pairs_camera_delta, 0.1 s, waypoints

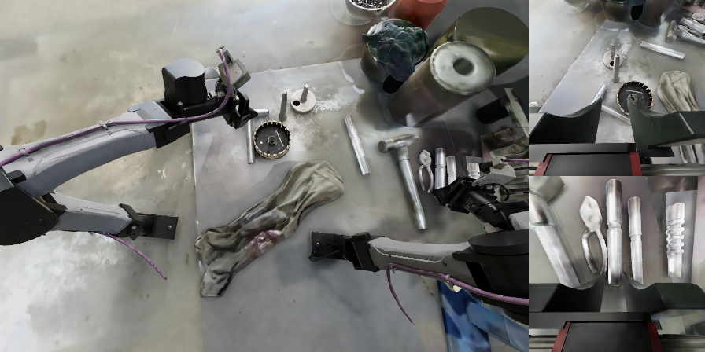R 574 52 609, 14 -47 87, 98 19 -5, 35. L -41 -199 541, 79 -37 48, 52 82 -23, 51. Camera 654, -4 -21 -98

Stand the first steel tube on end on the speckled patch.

R: position x=+3 y=-2 z=+4 rotation rx=+0.5 ry=+0.5 rz=+0.0 grip=-1 | L: position x=+0 y=+0 z=+0 rotation rx=-0.1 ry=-0.2 rz=-0.2 grip=-1
